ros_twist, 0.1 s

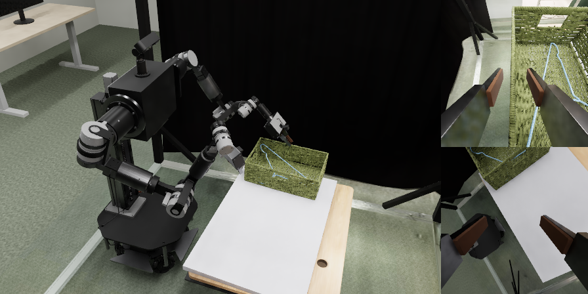R 579 -189 324, 10 44 -89, 80 -57 -19, 73. L 739 316 160, 71 -7 -70, -9 -100 1, 32. Base. Camera 944 -1462 1326, -26 78 -56, 95 32 0

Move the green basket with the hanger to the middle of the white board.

right_twist: {linear: {x: 0.000, y: 0.000, z: 0.000}, angular: {x: 0.00, y: 0.00, z: 0.00}}
right_gripper: {position: 0.074}
left_twist: {linear: {x: 0.020, y: -0.001, z: -0.053}, angular: {x: 0.00, y: 0.00, z: 0.00}}
left_gripper: {position: 0.032}
cmd_vel: {linear: {x: 0.000, y: 0.000}, angular: {z: 0.00}}
